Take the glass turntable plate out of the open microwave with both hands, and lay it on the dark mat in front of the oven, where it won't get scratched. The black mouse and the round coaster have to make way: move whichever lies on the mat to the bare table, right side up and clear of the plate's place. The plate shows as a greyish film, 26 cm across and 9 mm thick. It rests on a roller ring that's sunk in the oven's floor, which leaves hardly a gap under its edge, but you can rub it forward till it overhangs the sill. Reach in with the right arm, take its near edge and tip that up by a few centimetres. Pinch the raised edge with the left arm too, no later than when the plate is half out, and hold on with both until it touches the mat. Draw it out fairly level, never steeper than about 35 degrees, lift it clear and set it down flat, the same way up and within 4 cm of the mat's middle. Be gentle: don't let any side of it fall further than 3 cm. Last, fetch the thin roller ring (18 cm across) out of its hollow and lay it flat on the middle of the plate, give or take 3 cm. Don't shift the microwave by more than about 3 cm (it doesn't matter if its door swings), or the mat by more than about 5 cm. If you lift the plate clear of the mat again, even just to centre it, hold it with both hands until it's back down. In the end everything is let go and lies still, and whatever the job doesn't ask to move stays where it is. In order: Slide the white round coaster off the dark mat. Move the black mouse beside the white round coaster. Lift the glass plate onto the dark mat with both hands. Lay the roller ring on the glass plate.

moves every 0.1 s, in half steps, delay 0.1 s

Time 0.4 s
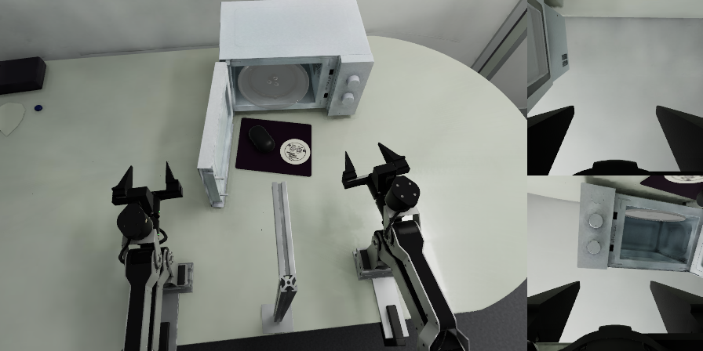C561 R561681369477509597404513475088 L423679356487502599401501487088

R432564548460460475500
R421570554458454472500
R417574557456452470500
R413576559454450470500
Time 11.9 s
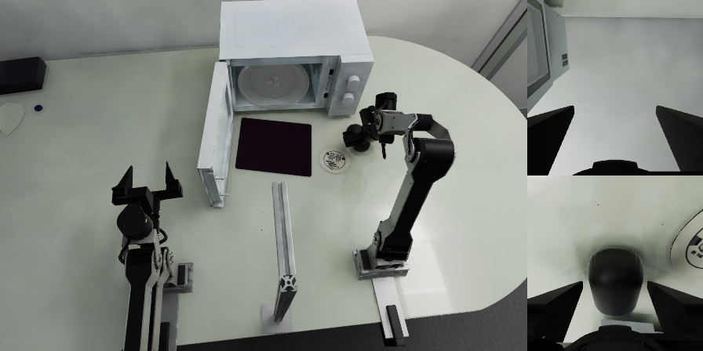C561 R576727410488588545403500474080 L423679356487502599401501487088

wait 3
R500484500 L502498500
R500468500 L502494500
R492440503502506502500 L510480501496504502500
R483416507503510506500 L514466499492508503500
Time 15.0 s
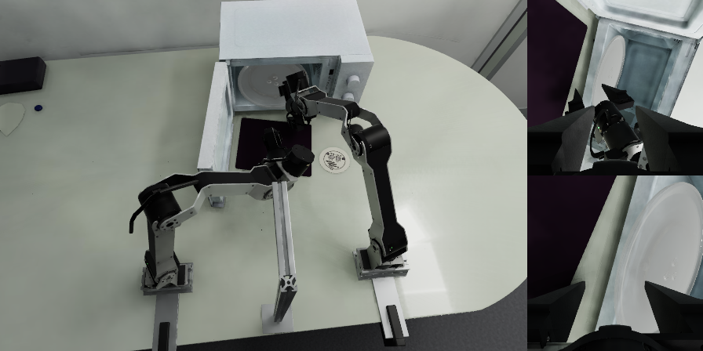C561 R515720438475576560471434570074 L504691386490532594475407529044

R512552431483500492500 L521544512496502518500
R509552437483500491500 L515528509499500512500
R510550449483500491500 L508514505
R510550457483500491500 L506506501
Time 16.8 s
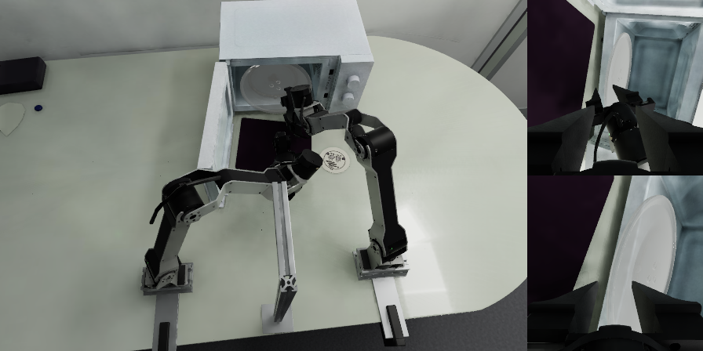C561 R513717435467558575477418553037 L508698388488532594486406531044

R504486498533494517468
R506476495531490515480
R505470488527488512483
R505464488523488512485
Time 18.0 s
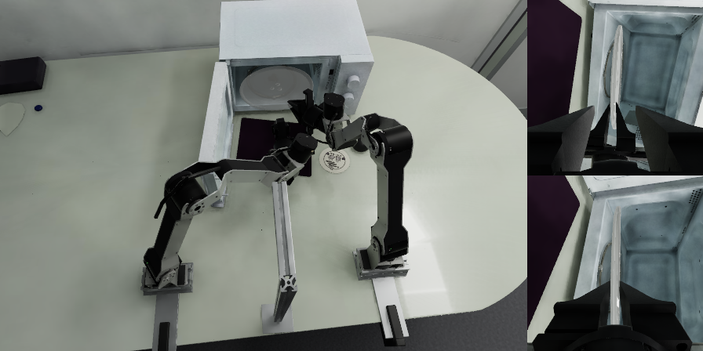C561 R518704429435527571488404525009 L508697401489532594487406530044

R515464487490480505492 L479502581
R511474489492486503492 L482512571
R509478493494490503492 L484518565
R502486496496496502492 L485522555
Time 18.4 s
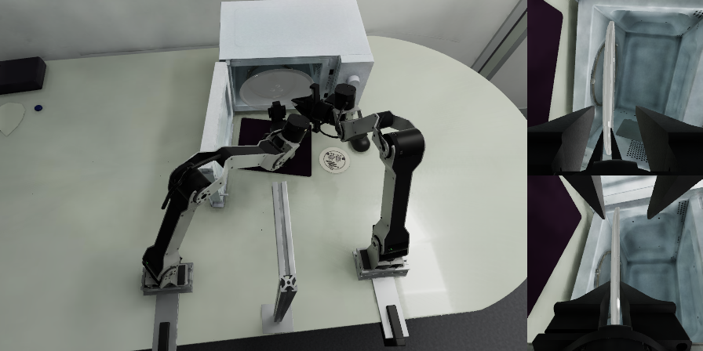C561 R520700427427530561486405529009 L506696414488531594486406530044

R498490496 L488522551
R498492498 L491518537
R498494498 L492514525
R498494498 L495508512500500500460
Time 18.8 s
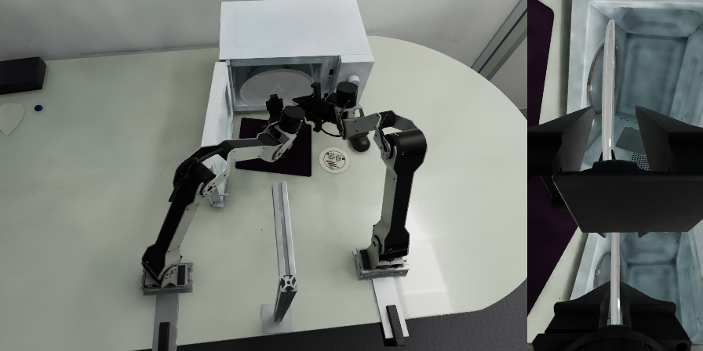C561 R521699427426530560486406530009 L504699422488532594486406530044

R496494498 L497504506500502500460
R498494498 L500502502498502500470
L498498502500500498490
L498498502500500498492
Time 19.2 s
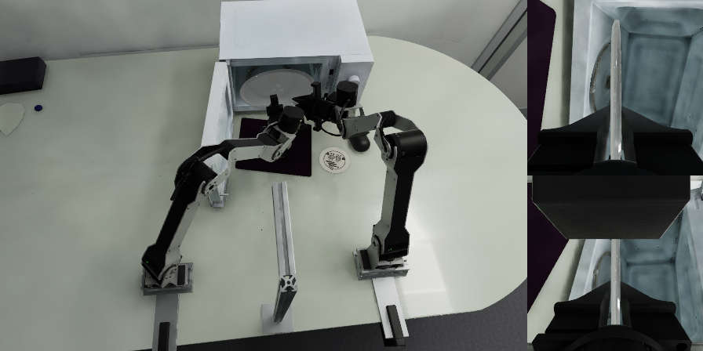C561 R521698427426530560487406530009 L504701423488532594487406530009

L498498502500500500492
L498498502500500500492
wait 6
R497496494 L496494496
R495490488 L497488492
R494478473502498502493 L494476477
R491468463502498504493 L493468465502500504492
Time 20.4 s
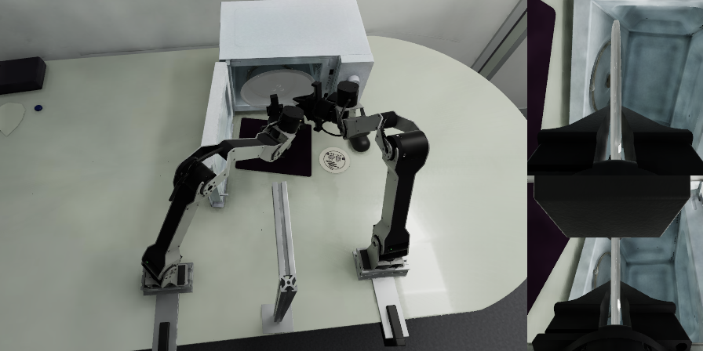C561 R521697426426530561487406531009 L504700421489533594487406531009

R491468445 L493464445
R490468433506498504493 L492464433504498504492
R493470417508498505493 L495466417504498504492
R494476409510498505493 L496472409506498504492
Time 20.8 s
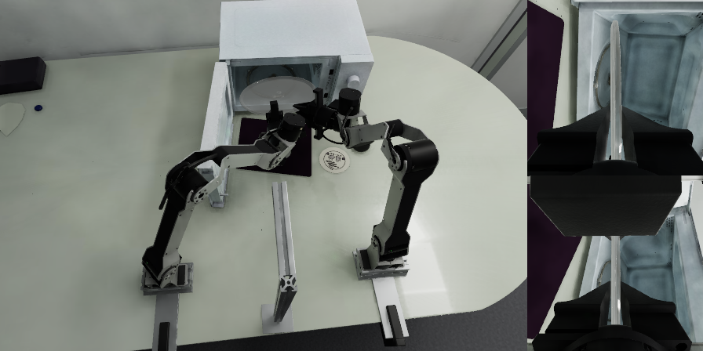C561 R520694415426530560490406534009 L504697411490533594490406532009

R494480403508498505493 L496478403506498504492
R494484403508498505493 L496482401504498504492
R492486403508498505493 L496484401
R492488403508498503493 L494486401
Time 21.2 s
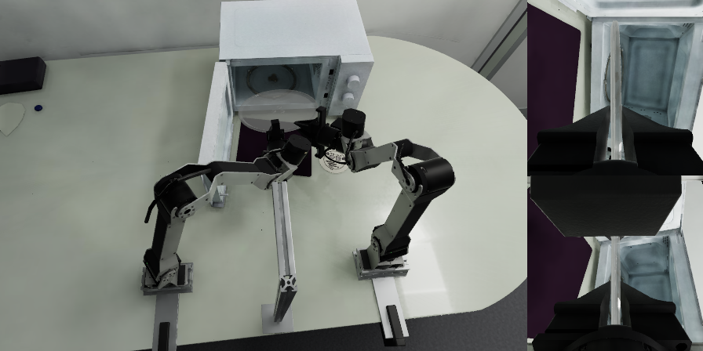C561 R520694398425528560492406534009 L503695394489533594493406532009

R491496417508498503493 L495496415
R492504431508498503493 L494504429504498502492
R491524459504498502493 L494524457
R492538481 L496538480502498502492
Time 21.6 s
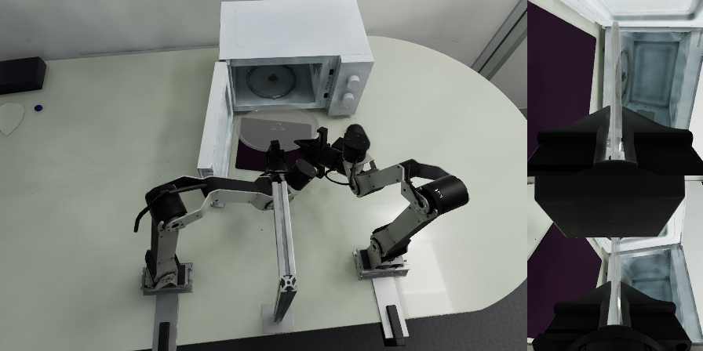C561 R520696383425526561494406533009 L503697379488533594493406533009

R492550495502498498493 L494548496
R494556501 L494552501500498500492
R494550501498498498493 L496546502
R494544499 L496542500498498500492
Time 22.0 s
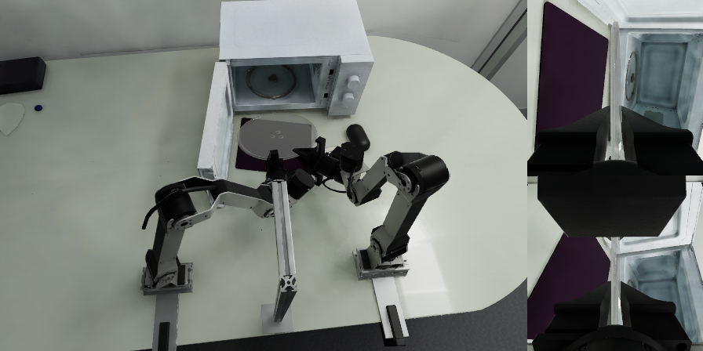C561 R519704382425526560494406533009 L502706378488534593493406533009

R496536498499498494493 L498534496496498500492
R499534494499496488493 L499532494492498501492
R501536492496494482506 L501532492486500501505
R501542488490494477500 L501536488480502502500
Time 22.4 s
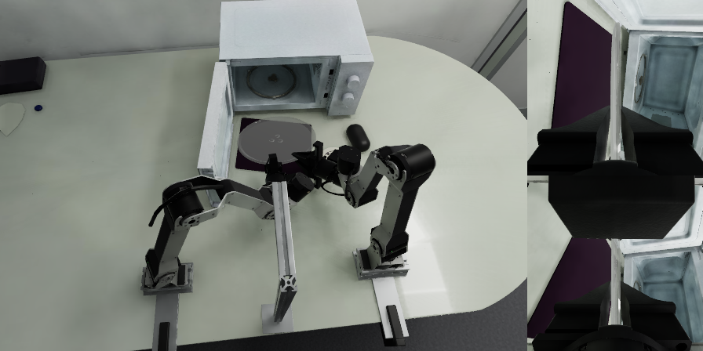C561 R519709381425529559489406532009 L502711378488537592490407536009

R503544488486496475514 L503536488478502502514
R505540490490498473500 L505532488480502502500
R506534495492498473500 L505530488482502500500
R504524500496498476494 L507526489482502498491
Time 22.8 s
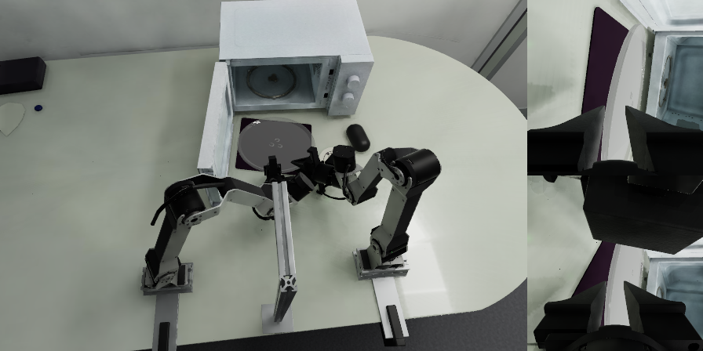C561 R519718378428546552473413540021 L501719376488551585492414550022

R504522504496498476500 L507524491480500498494
R504526502496500476500 L509524493482500498500
R506526503494502477504 L508522495484502497500
R506530501494502477500 L509522493484502497500
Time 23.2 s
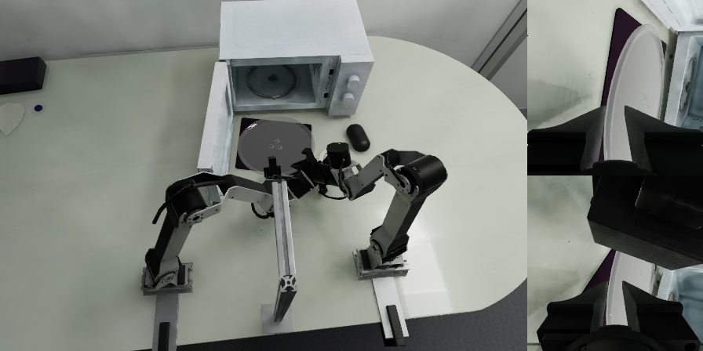C561 R520721377434557549460418542018 L502723374488561579491421560020

R504522502495500484500 L506514495488500497500
R502516502499500490500 L506508497494500497500
R504512504499500492500 L506506497498500498507
R504510502501502494500 L506506497
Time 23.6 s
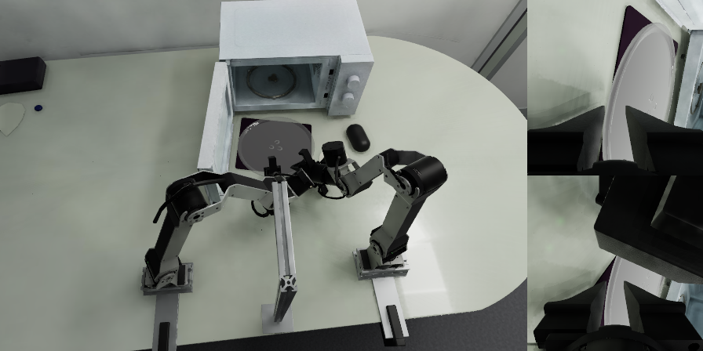C561 R520723377438563547454422543022 L502725374489565575490424564022

R504510502 L506504497
R504510502 L506502497
R504508504 L506502497
R504508502 L506502497
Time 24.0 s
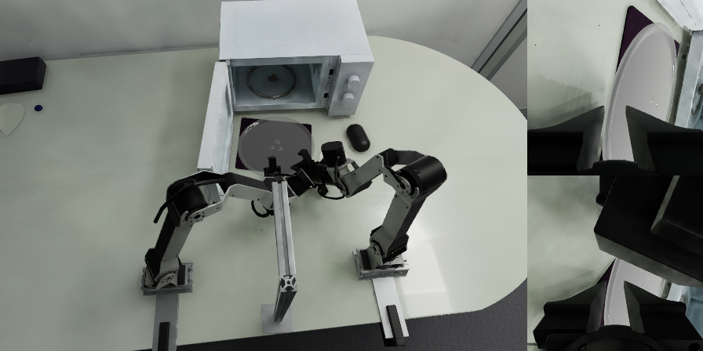C561 R520724377439564547453423543022 L502726374489565575490424565023

R504506502 L504500498
R502504502 L504500498
hold
hold
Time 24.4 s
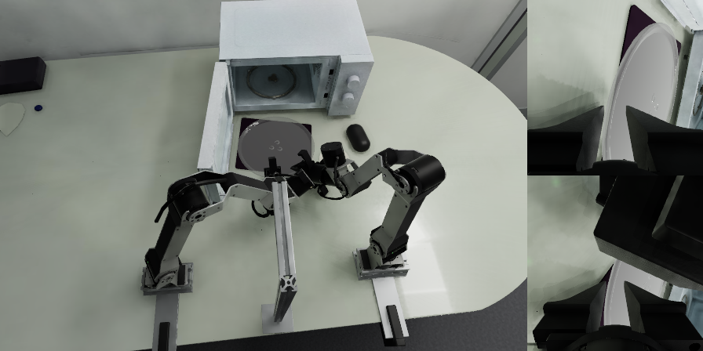C561 R520724377440564547453423544022 L502726373489566575490425565023

hold
R502500502500500498506 L502498500500502500514
R500498504500500498506 L502496502500502500506
R500492502500500502511 L498492500502500500508
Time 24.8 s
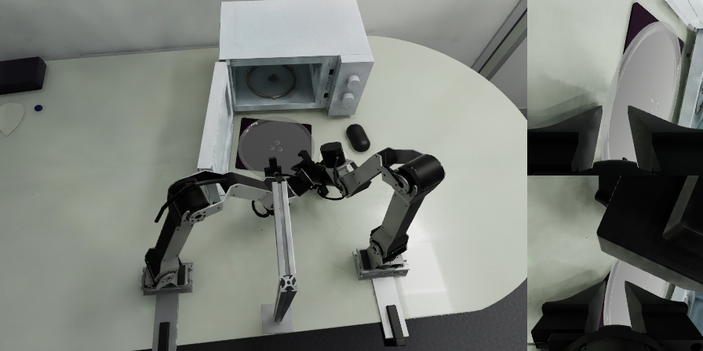C561 R520725377441565547452424544026 L503726373490566574490425566030

R504490498500500502508 L496492496
R513492491500500500505 L497494484
R522496482 L498496474
R528484478 L501486466
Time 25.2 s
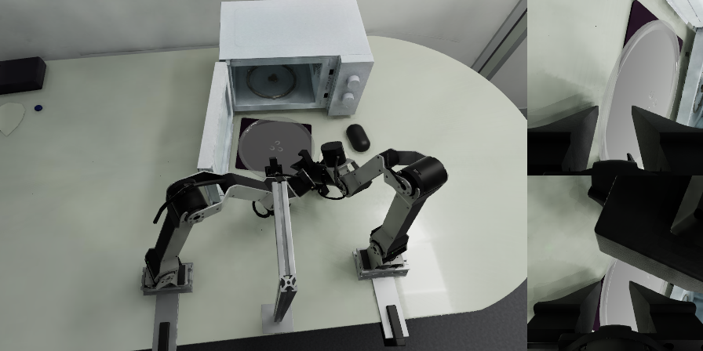C561 R521724376441565547452424544035 L504725372491567574488425566035

R530474476 L499476464
R521450494506496501500 L493462459
R511434507510494497500 L486454455
R492430542523488486500 L467458445
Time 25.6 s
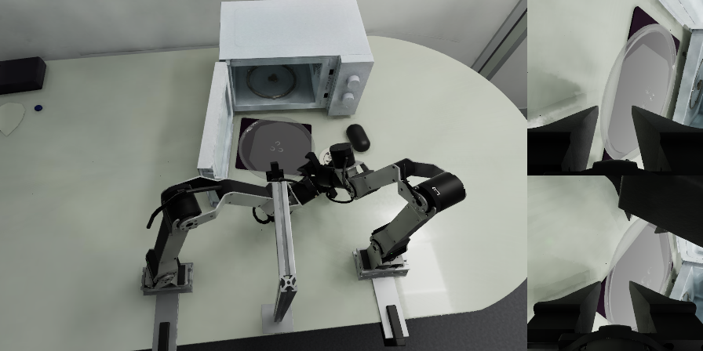C561 R526721373442567546449426544035 L504720365491567574488425566036

R476432572534482479500 L455464436
R462456595539478471500 L444474429
R453482602539474465500 L442476427
R449502606540472459500 L440478429
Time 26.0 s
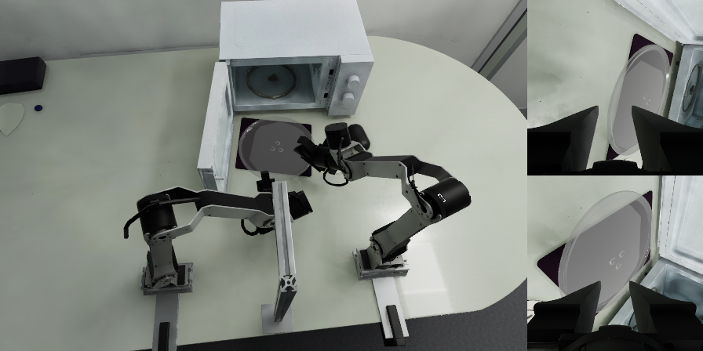C561 R522710387447565555432429518035 L496715354490567574487426566036

R448508610540472459500 L442478429
R448510610540472459506 L453480442
R448512612540472459506 L464484453502504504500
R448512612541472461506 L478492474
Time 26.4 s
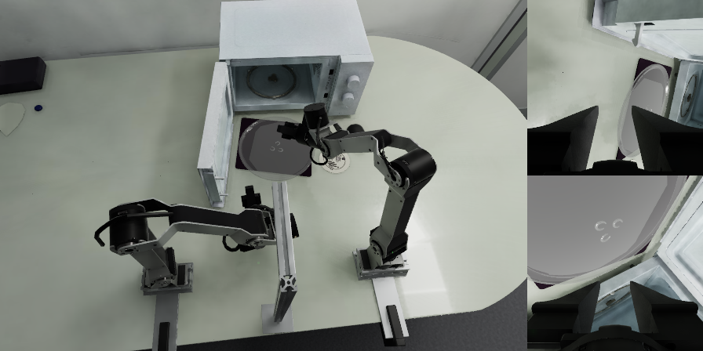C561 R512709411455561565412457480040 L487711341490567574487426566036

R448512612541472461500 L485496489502504504500
R453514604537474463500 L488500497
R455514599535476465500 L490502499
R468510572524484476500 L490502501
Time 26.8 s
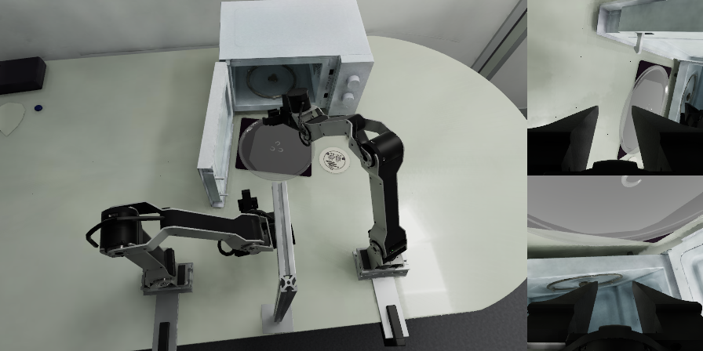C561 R503710431457553573411491454043 L486710339491567574488426566036

R480510546515492485500 L490502501
R490508521507496493500 L490502501
R495502508 L492502501
L496502500
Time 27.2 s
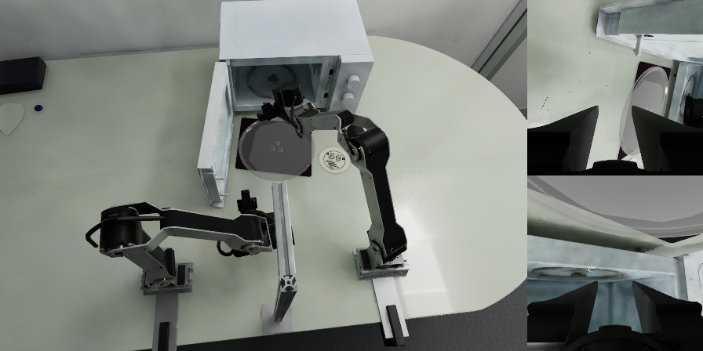C561 R501712437458551575413500451043 L485710340491567574488425566036

hold
R498496500
R498496500
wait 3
R495500508
R491502515
R481508533
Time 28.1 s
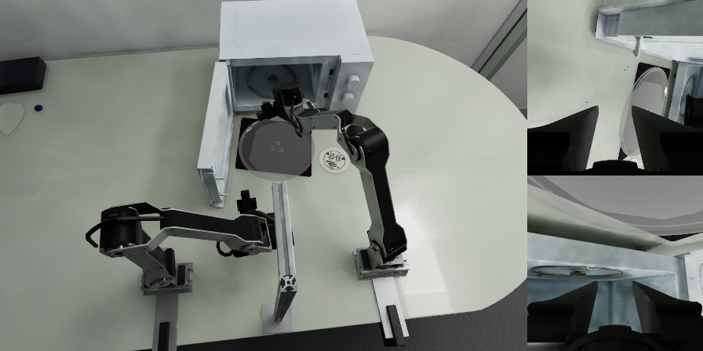C561 R500711438458550576413500451043 L485710339490566574489425565036

R474516544
R469520554
R465522557
R470526552
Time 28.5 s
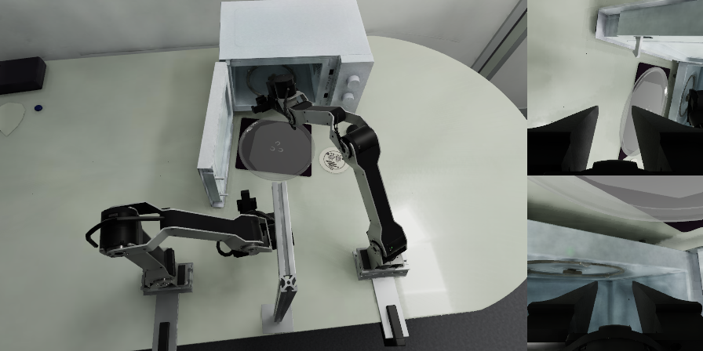C561 R496711446458550576413500451043 L485710339490566574489425565036

R472530546
R481536531
R488538521
R493534511
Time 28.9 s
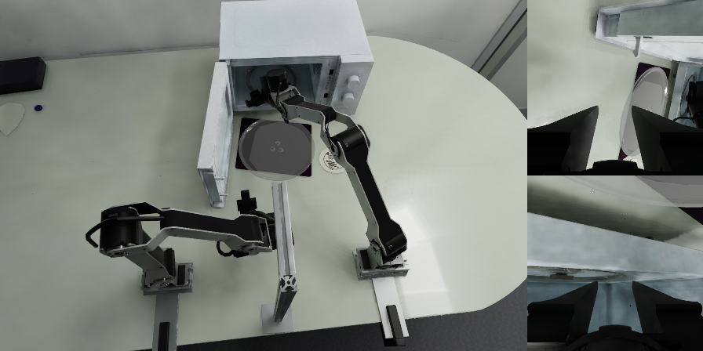C561 R491715454458549576413500451043 L485710339490566574489425565036

R496526506
R500526500496500500484
R500526496496500500484
R501522494496500498464
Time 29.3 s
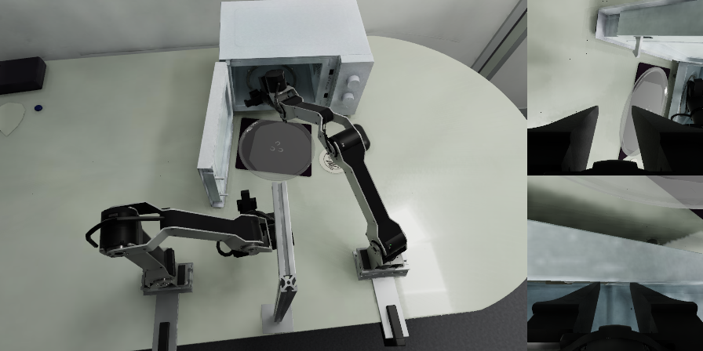C561 R490716456457548577413500451032 L485710339490566574489425565036

R503520494496500498473
R503518494496500498486
R503518494
R503518494
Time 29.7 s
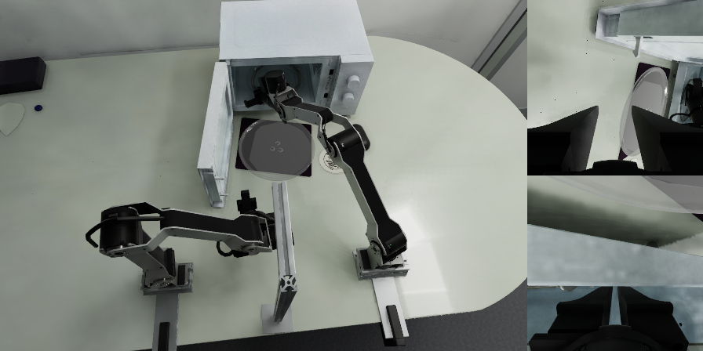C561 R490717456458548577413501451005 L485710339490566574489425565036

R503518494
R503516494
R503516494
R502516496
R502514496
R502514496
R502514496
R500514496
R500514496
R501500494498498500496
R501486492500498500496
R501472488506498501496
R499458484512496501496
R498454474514496501496
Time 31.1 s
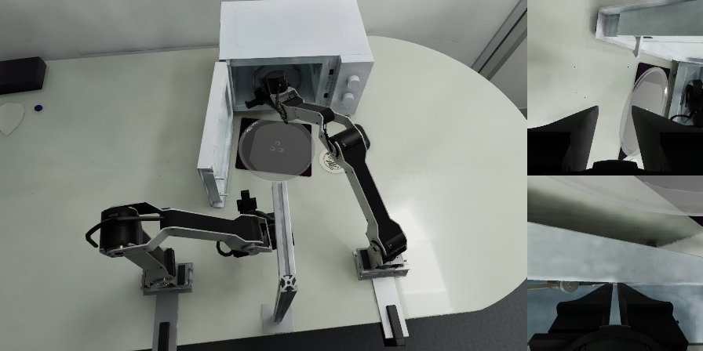C561 R491716455457547577413502450005 L485710339490566574489425565036

R495450465514498501496
R492452447512498503496
R495450437510500505496
R498452424508500505496
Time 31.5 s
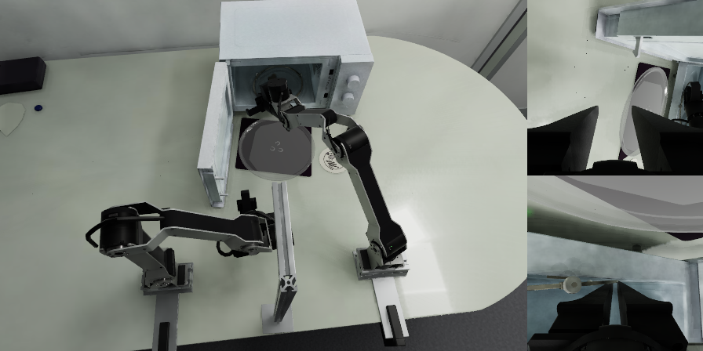C561 R491715446456546577414504448005 L485710339490566574489425565036

R499450418510500505496
R496450411510500505497
R494448409508500505497
R486448402503498506497
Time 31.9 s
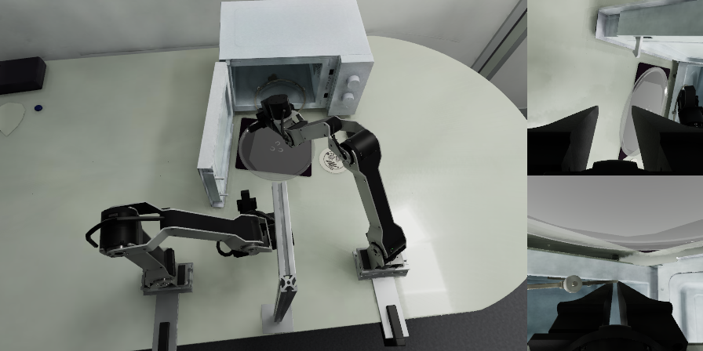C561 R492715428456548576415504448005 L485710339490566574489425565036

R483450398501496508497
R477458394499494510497
R475466393497494510497
R478484406501494508497
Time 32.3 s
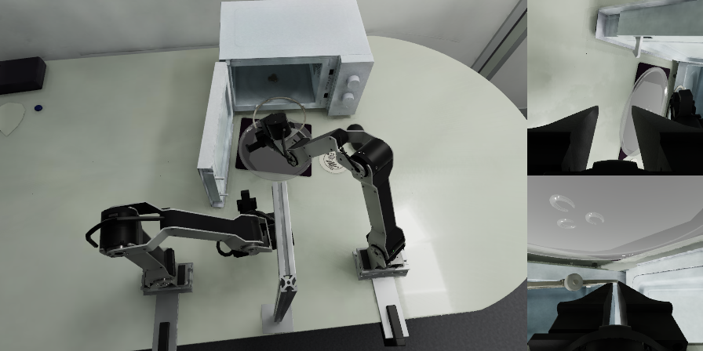C561 R491715407454553572416500446005 L485710339490566574489425565036

R483496420505496508497
R489512441505500506497
R490522455505500506497
R488516477507500507497
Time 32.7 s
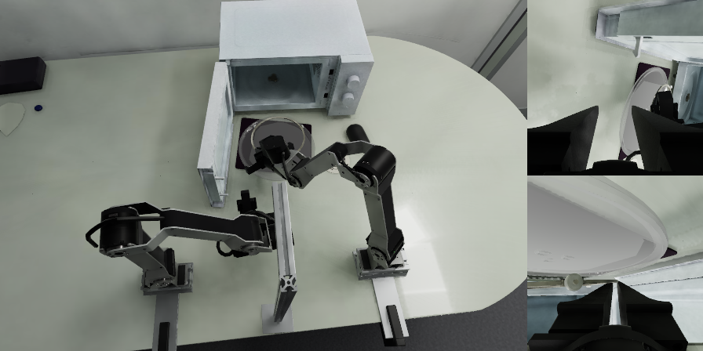C561 R490720392452554570417497445005 L485710339490566574489425565036

R491514489508500505497
R492502503507502507497
R494500503
R496498504
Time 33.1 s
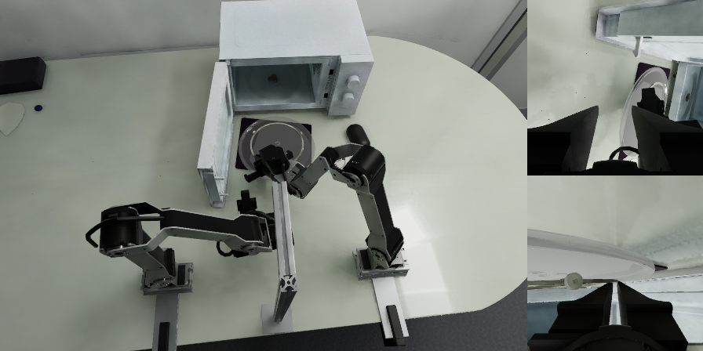C561 R489724389451551571417497445005 L485710339490566574489425565036

R496494504
R496492504
R496490506
R496490506
R496492504
R496492504
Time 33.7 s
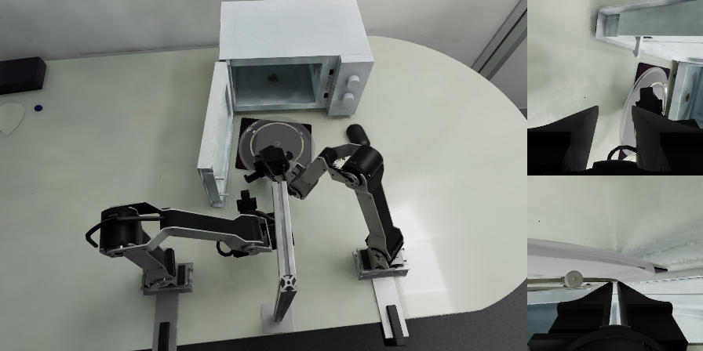C561 R489724389451550571417497445005 L485710339490566574489425565036

R496492504
R496492504
R496494504
R498494502
R498494502
R500496502
R500496502
R500496502
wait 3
R500498500500500500520
R500498500500500500520
R500500500500500500515
hold
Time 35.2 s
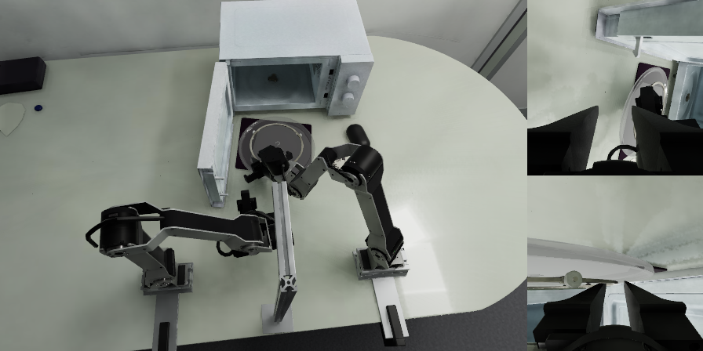C561 R489724389451550571417497445022 L485710339490566574489425565036

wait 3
R500496500
R500494500
R508476495
R515460489
